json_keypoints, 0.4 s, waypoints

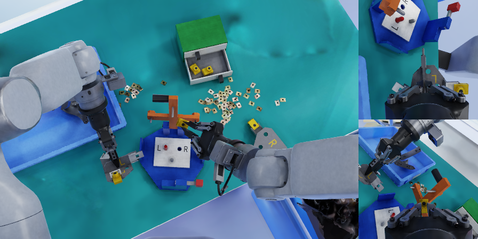R 419 -16 190, 55 56 -62, 84 -39 38, 12. L 343 160 100, -65 -22 -73, -67 -29 69, 4. Camera 115 3 1254, 29 0 -96, -2 -100 0
{"right": {"points": [352.7, -82.3, 265.1, 405.2, -9.2, 184.1, 432.0, -21.8, 196.4]}, "left": {"points": [420.8, 186.7, 186.7, 334.9, 156.3, 107.7, 350.9, 163.3, 91.3]}}

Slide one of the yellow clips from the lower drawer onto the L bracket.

{"right": {"points": [314.6, -35.2, 219.5, 370.9, 35.2, 139.6, 386.3, 34.5, 152.3]}, "left": {"points": [420.8, 186.8, 186.8, 336.2, 156.8, 106.4, 349.6, 162.7, 92.7]}}
